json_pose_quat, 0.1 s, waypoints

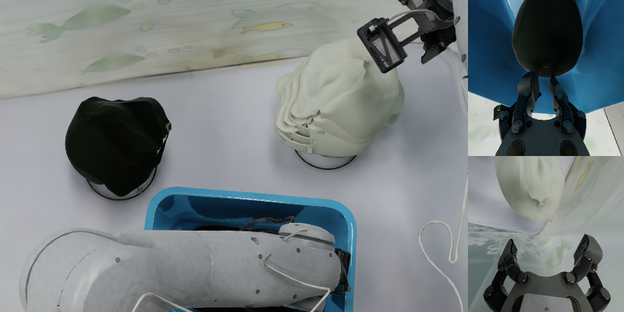R 611 -266 338, 13 22 -97, 89 41 21, 120. L 309 -13 145, 14 17 -98, -94 33 -7, 16. Camera 193 41 1269, 26 -4 -96, -14 -99 0
{"right": {"position": [0.611, -0.266, 0.338], "rotation": [0.003, -0.526, -0.841, -0.127], "gripper": 0.120}, "left": {"position": [0.309, -0.013, 0.145], "rotation": [0.106, -0.579, 0.808, 0.030], "gripper": 0.016}}

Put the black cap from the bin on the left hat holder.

{"right": {"position": [0.610, -0.266, 0.337], "rotation": [0.001, -0.526, -0.841, -0.129], "gripper": 0.121}, "left": {"position": [0.309, -0.013, 0.185], "rotation": [0.105, -0.577, 0.809, 0.032], "gripper": 0.000}}
